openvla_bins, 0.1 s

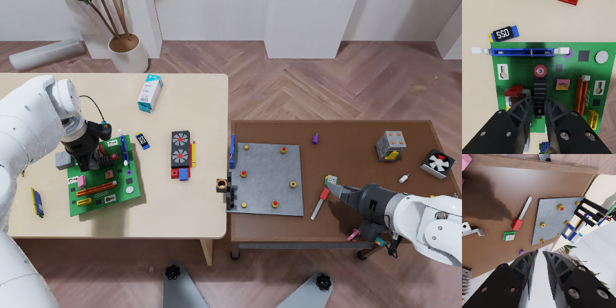R 257 79 747, -45 -18 88, -87 -14 -47, 17. L -374 24 850, 0 52 85, 31 81 -49, 18. Camera 814, 0 -51 -86

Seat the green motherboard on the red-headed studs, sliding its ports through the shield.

133 128 128 128 128 128 49 139 125 122 127 130 131 0
